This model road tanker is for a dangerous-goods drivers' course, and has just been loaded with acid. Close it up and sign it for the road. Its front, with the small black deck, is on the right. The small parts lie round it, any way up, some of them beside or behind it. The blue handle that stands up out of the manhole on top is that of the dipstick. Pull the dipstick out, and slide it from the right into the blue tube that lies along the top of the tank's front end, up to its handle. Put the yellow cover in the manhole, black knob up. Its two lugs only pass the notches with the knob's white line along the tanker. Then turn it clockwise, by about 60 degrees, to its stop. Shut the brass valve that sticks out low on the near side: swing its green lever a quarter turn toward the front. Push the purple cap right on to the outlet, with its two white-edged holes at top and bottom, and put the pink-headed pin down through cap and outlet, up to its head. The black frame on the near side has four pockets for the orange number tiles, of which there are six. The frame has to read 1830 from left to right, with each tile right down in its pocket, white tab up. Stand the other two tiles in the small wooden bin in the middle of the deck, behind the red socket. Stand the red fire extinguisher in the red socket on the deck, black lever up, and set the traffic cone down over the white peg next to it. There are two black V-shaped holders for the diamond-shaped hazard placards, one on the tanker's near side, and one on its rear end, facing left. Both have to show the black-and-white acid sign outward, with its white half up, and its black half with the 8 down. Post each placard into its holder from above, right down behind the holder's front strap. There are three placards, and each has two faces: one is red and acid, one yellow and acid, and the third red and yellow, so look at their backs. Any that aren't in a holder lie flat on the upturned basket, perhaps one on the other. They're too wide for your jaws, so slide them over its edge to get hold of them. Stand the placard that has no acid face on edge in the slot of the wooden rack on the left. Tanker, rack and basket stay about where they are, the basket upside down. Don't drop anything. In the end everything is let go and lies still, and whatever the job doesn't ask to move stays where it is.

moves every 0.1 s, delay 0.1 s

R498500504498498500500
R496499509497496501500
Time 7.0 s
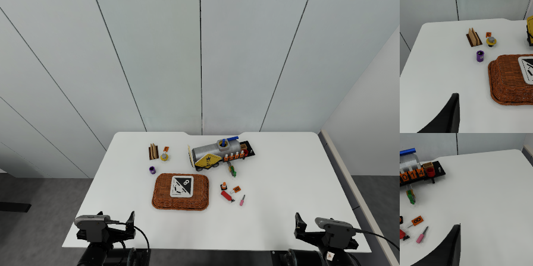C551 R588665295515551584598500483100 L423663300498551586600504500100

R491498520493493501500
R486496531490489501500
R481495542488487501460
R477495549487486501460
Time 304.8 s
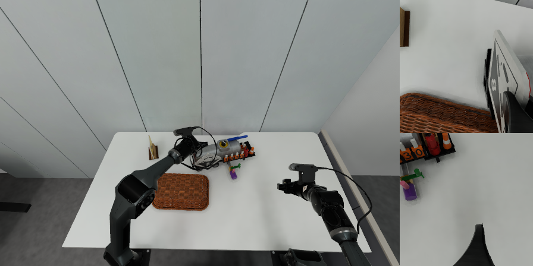C551 R586678332505579561600500492060 L480690383491587549597497524004

L498497502
L499497501
L499498500
hold
hold
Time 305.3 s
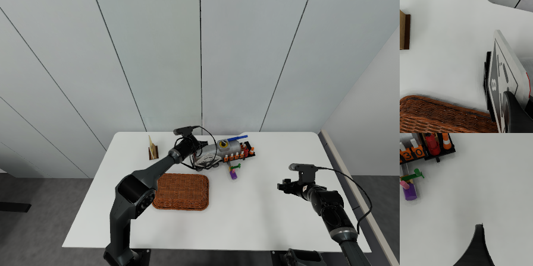C551 R586678332505579561600500492060 L480690383491586550597497524004

hold
L499503499
L499506499499500499497
L499505500
L499503500
L501504500
L503505500
L503507501
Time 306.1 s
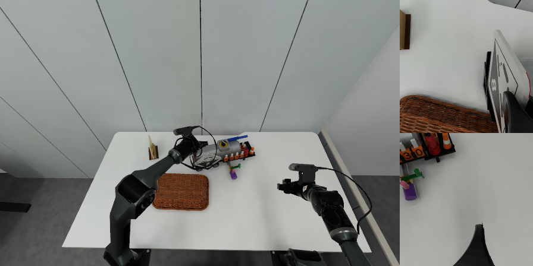C551 R586678332505579561600500492060 L480690383491586550597497524004

L504507501
L504506501
L504505501
L504505501
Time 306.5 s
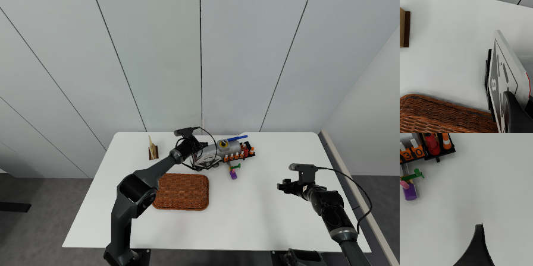C551 R586678332505579561600500492060 L480692383490587549597498524004

L503506501
L502508500
L501510500
L501512500
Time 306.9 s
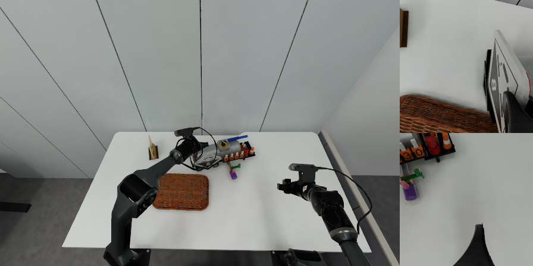C551 R586678332505579561600500492060 L481693384490587549597497525004

L501512500
L501510500
L500507500
L500505500
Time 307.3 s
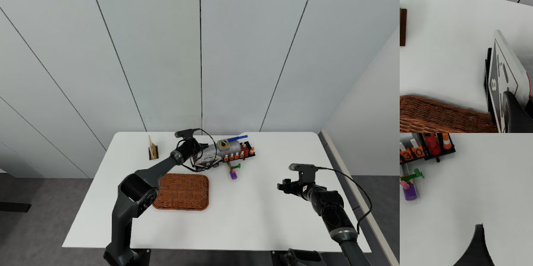C551 R586678332505579561600500492060 L481695384490587549597497524004

L500505500
L500504500
L500504500
L500503500
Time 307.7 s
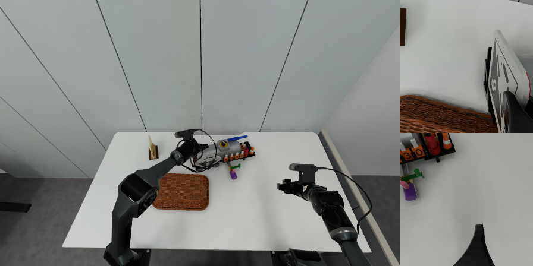C551 R586678332505579561600500492060 L481695383491587549597497524004

hold
hold
hold
hold
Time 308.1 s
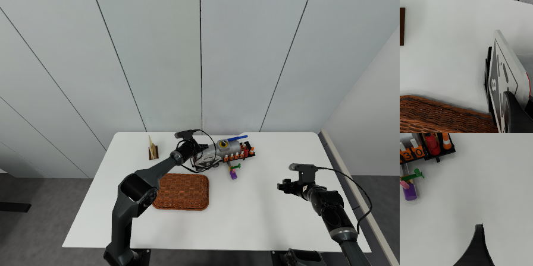C551 R586678332505579561600500492060 L481696383491587549597497524004

L501504500500499501497
L502509501
L502512501499500502497
L503513500
L502510500
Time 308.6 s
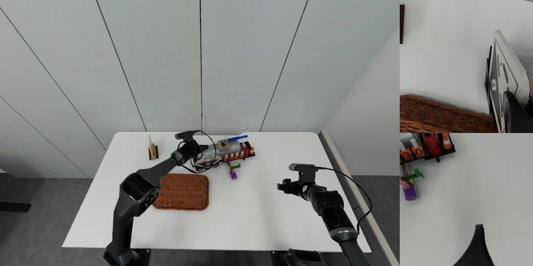C551 R586678332505579561600500492060 L481698384490587549597497525004

L502507500
L502504499
L501502499
L501501499
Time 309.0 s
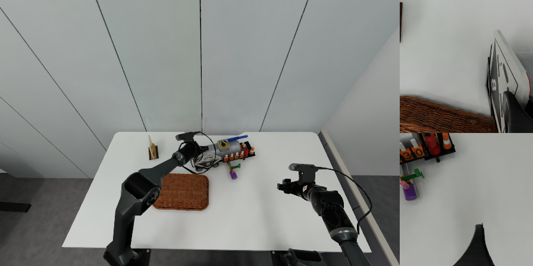C551 R586678332505579561600500492060 L481701384490587548597498525004

L502500499
L502500499500500501514
L501500499500500501510
L501500499500500501506
hold
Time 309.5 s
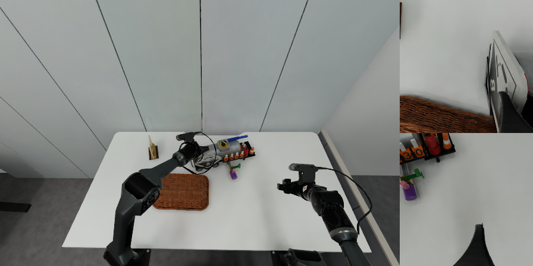C551 R586678332505579561600500492060 L482701384490587549597498525014

hold
hold
hold
hold
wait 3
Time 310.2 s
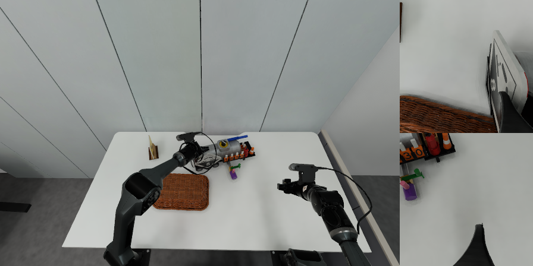C551 R586678332505579561600500492060 L482701384489587548597499525014

hold
L501494496
L502487492
L503474485
L503461480
L488455473499503499500
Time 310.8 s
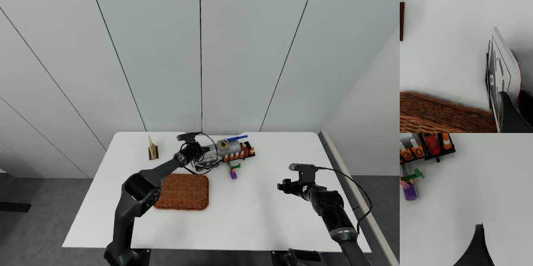C551 R586678332505579561600500492060 L482700382488587548597500524014

L473455468496505499500
L450463463494508499540
L434472461493510498540
L424481459495510497533
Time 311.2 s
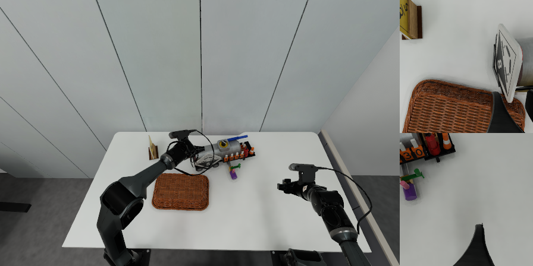C551 R586678332505579561600500492060 L473683371491588546598500519036

L425485458498510496514
L428489456503509496505
L431492455506508496500
L434496453510505497500
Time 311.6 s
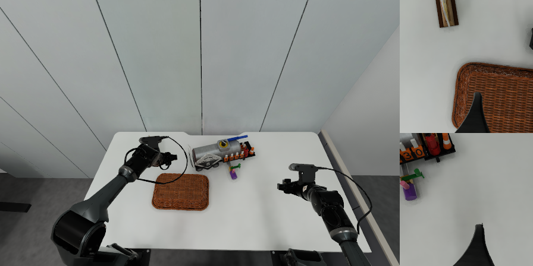C551 R586678332505579561600500492060 L449679359496590543599499511060

L436497452513503499500
L445499457514500502500
L453501462515498504500
L468501474512497503500
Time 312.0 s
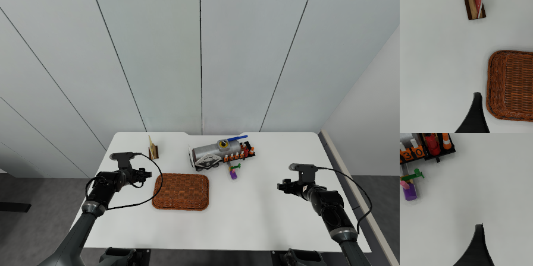C551 R586678332505579561600500492060 L424678341498585553600498508060

L479500483510498503500
L490499492506499501500
L496499497505499500500
L499499500503499499500
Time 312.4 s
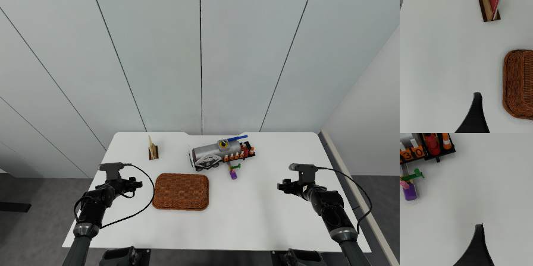C551 R586678332505579561600500492060 L417679335494580559600500510060

hold
hold
hold
hold
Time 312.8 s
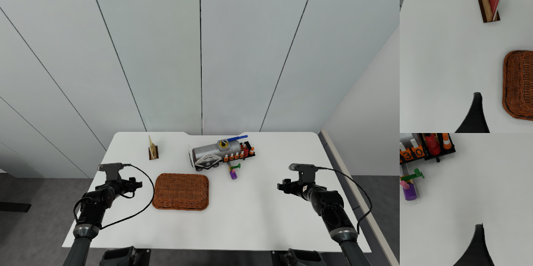C551 R586678332505579561600500492060 L417679335494580560600500510060

hold
hold
hold
hold
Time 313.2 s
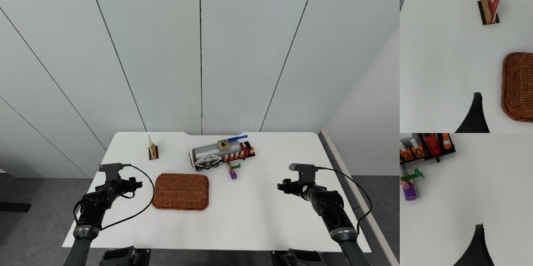C551 R586678332505579561600500492060 L417678335495579561599499510060

hold
hold
hold
hold
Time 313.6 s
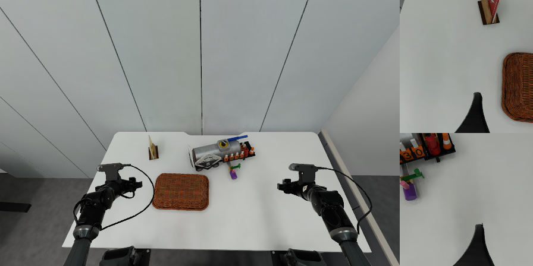C551 R586678332505579561600500492060 L417678335495579561599499510060

hold
hold
hold
hold
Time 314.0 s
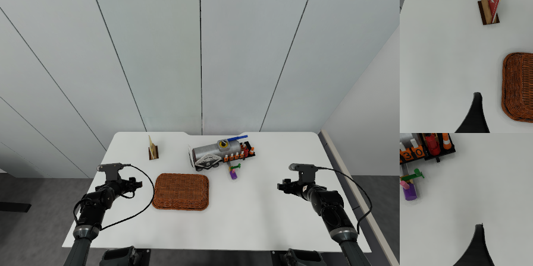C551 R586678332505579561600500492060 L417678335495579561599499510060

hold
hold
hold
hold
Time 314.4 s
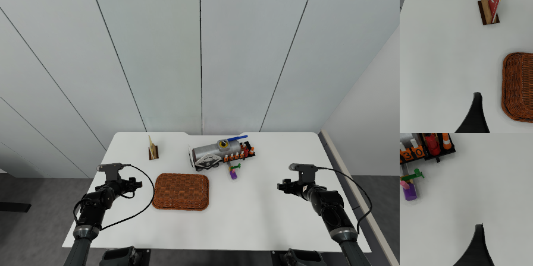C551 R586678332505579561600500492060 L417678335495579561599499510060

done
